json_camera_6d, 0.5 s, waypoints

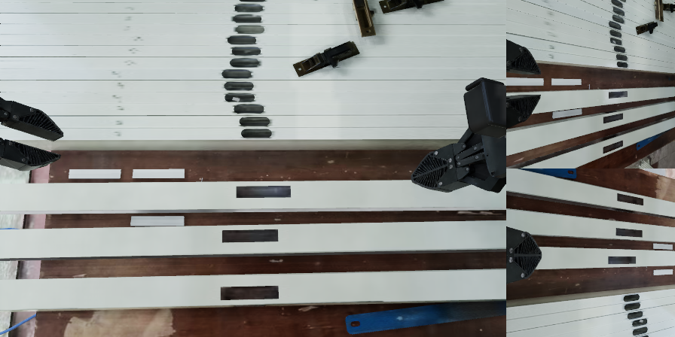R 217 6 719, -51 30 81, -2 -94 34, 0. L -257 -29 715, 69 26 67, -1 94 -35, 27. Camera 781, 0 -35 -94
{"right": {"position": [0.217, 0.006, 0.719], "rotation": [-0.861, -0.159, -0.482, -0.015, -0.941, 0.338], "gripper": 0.000}, "left": {"position": [-0.257, -0.029, 0.715], "rotation": [0.720, -0.239, -0.651, -0.009, 0.936, -0.353], "gripper": 0.027}}

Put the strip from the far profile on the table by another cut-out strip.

{"right": {"position": [0.217, 0.006, 0.719], "rotation": [-0.861, -0.159, -0.482, -0.015, -0.941, 0.338], "gripper": 0.000}, "left": {"position": [-0.280, -0.038, 0.699], "rotation": [0.722, -0.238, -0.649, 0.000, 0.939, -0.344], "gripper": 0.028}}
